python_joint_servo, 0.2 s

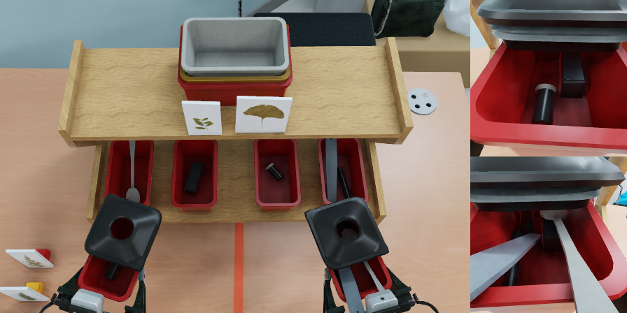R joints -49 12 18 109 9 25 26, 201 -202 227, 96 25 -10, 25 -97 3, 76. L joints 49 -8 -23 110 -7 -30 -23, 203 202 225, 96 -26 -12, -26 -96 -3, 75. Camera 25 -3 1019, 45 0 -90, 0 -100 0
right.servo_j([-0.859, 0.209, 0.319, 1.910, 0.160, 0.432, 0.446])
right.gripper.move(0.076)
left.servo_j([0.856, -0.147, -0.402, 1.926, -0.124, -0.527, -0.401])
left.gripper.move(0.075)

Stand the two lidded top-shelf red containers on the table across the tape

right.servo_j([-0.790, 0.184, 0.183, 1.576, 0.039, 0.337, 0.692])
right.gripper.move(0.050)
left.servo_j([0.814, -0.154, -0.236, 1.608, -0.001, -0.371, -0.666])
left.gripper.move(0.050)
